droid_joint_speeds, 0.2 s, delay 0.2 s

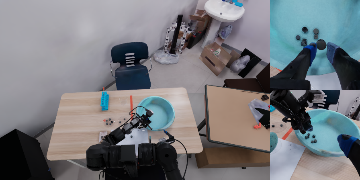R joints -64 20 11 118 5 9 28, 171 -172 225, 95 27 -18, 30 -95 12, 94. L joints -34 4 60 65 -27 4 51, 313 -131 116, 36 -46 -81, -79 -62 0, 15. Camera -147 -27 1238, 56 -1 -83, -5 -100 -2

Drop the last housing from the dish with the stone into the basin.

[0.00, 0.00, 0.00, 0.00, 0.00, 0.00, 0.00, 0.00, 0.00, 0.00, 0.01, -0.05, 0.03, 0.02, -0.01, 0.68]
